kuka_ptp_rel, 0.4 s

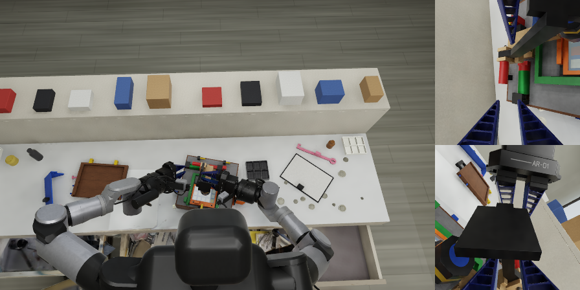R joints -24 -33 37 -77 -142 40 98, 410 12 148, 33 94 -7, 52 -12 84, 26. L joints -57 71 -79 -113 12 15 90, 440 90 156, 52 -63 -58, -70 7 -71, 24. Camera -1 -26 1341, 42 -2 -91, -4 -100 1

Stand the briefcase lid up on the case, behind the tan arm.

R: GRIP(25.6)
L: PTP_REL {A1 21.40, A2 3.75, A3 16.30, A4 -2.97, A5 -9.72, A6 -2.11, A7 -8.50}
L: GRIP(24.1)
